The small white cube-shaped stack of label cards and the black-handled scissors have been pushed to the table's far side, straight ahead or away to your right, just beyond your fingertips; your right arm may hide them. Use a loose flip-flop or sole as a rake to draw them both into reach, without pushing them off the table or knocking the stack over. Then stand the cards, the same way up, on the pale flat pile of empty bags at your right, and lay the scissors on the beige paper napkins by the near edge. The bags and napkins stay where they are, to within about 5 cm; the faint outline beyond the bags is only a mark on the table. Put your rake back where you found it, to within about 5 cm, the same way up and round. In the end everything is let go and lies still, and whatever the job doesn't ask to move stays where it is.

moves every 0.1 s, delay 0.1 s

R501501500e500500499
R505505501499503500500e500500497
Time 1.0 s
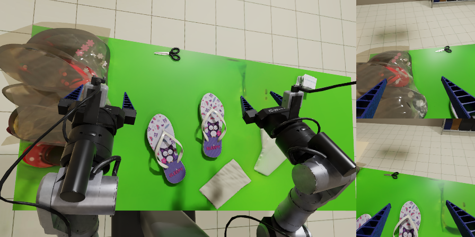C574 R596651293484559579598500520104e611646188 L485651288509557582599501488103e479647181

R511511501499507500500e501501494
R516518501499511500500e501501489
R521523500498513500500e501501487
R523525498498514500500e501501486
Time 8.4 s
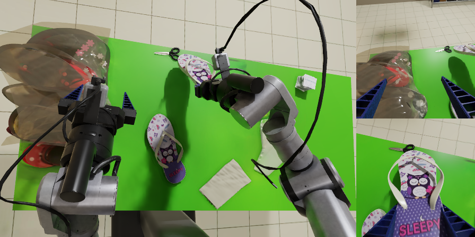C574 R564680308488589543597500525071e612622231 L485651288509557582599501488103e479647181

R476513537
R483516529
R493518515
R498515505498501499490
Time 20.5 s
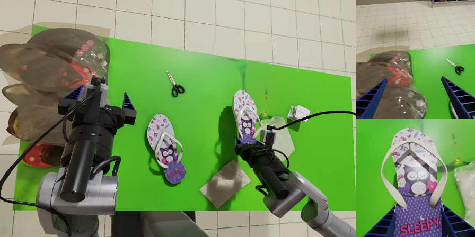C574 R609698261505579561600499493070e653624178 L485651288509557582599501488103e479647181

R446524495505496500490
R459527496504497500490
R468529496503497500490
R485526499
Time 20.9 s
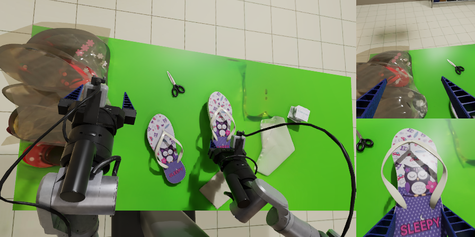C574 R590708260503574567600499497070e638636177 L485651288509557582599501488103e479647181

R491522499
R499513501
R499507501
R499503501
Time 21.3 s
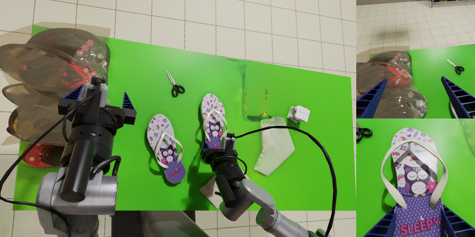C574 R587716259503574567600498498070e634639177 L485651288509557582599501488103e479647181

hold
hold
hold
hold
R499500501500500500531
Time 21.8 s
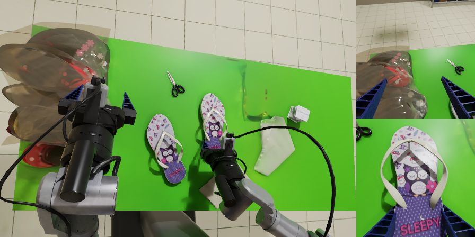C574 R587716260503574567600498498070e634639177 L485651288509557582599501488103e479647181

R499500501500500500531
R499500500500500500525
R500500500500500500506
hold
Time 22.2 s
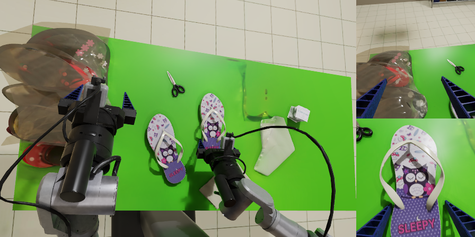C574 R587716260502574567600498498100e633639177 L485651288509557582599501488103e479647181

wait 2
R500495498
R501491496
R500479494
R500470493
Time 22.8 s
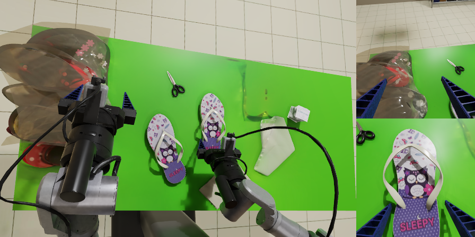C574 R587713259503574568600498498100e634638177 L485651288509557582599501488103e479647181

R492465503499497501500
R488466511498494501500
R478473529498491501492
R470484540497488500492
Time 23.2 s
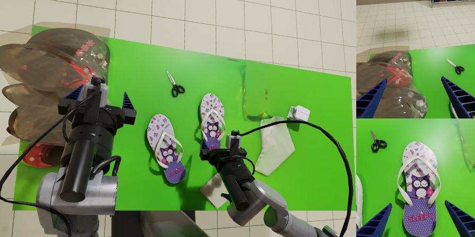C574 R583701261498576565600499505098e636637182 L485651288509557582599501488103e479647181

R466491549496486499487
R465497552495485499491
R465501553496485499490
R465503552496485498494
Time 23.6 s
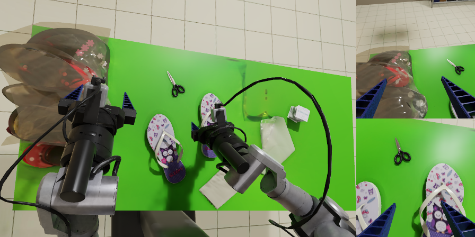C574 R568699280484581557596500527084e630635204 L485651288509557582599501488103e479647181

R470507545496487498494
R475509539496489498500
R485512525497493498500
R492509517499496499500
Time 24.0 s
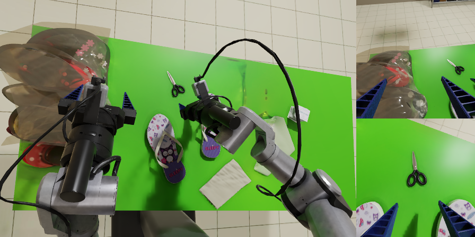C574 R557702297476584548590500544077e620630221 L485651288509557582599501488103e479647181

R496506506
R499501503
hold
hold
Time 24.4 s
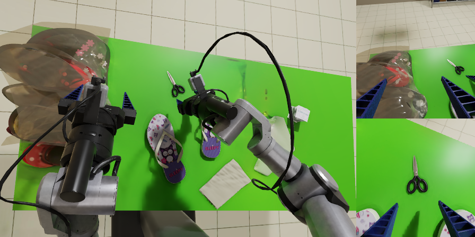C574 R555704300475585547589500547077e616629224 L485651288509557582599501488103e479647181

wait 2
R498503501
R498506503
R497512507
R496517511
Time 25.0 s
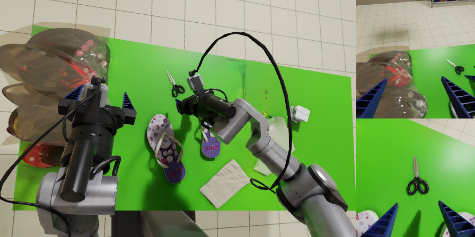C574 R554706301475585547588500547076e614629225 L485651288509557582599501488103e479647181

R495521512
R496522512
R498518510
R499513508
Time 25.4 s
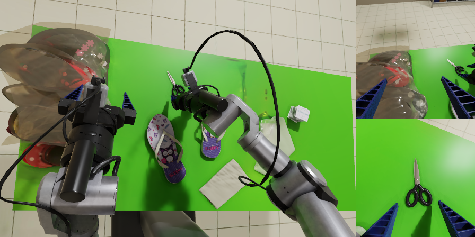C574 R552713306475585547588500547076e606628227 L485651288509557582599501488103e479647181

R500508505
R500504502
R501502501
hold
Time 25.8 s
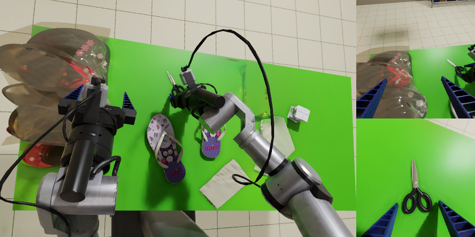C574 R552716308475585547588500547076e602627228 L485651288509557582599501488103e479647181

hold
hold
hold
R499500500500501500489
R499500500500501500489
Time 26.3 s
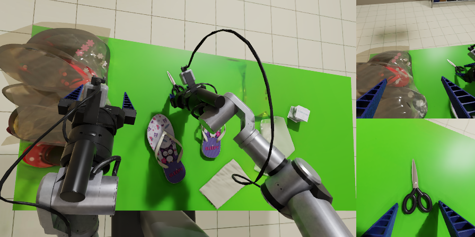C574 R551717308475585547588500547074e602627228 L485651288509557582599501488103e479647181

R500500500500500500460
R501501500500500500460
R501501500500500500460
R501500500500500500460
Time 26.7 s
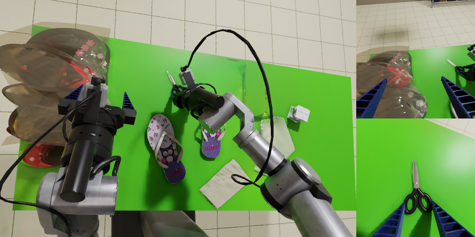C574 R551717308475585547588500547051e602627228 L485651288509557582599501488103e479647181

R501500500500500500460
R501501500500500500460
hold
hold
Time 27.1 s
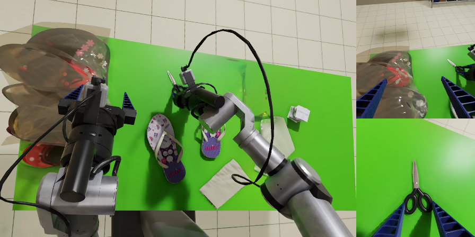C574 R552716308475585547588500547051e603627228 L485651288509557582599501488103e479647181

R500495498
R501490497
R504479493
R507471488
R510465480
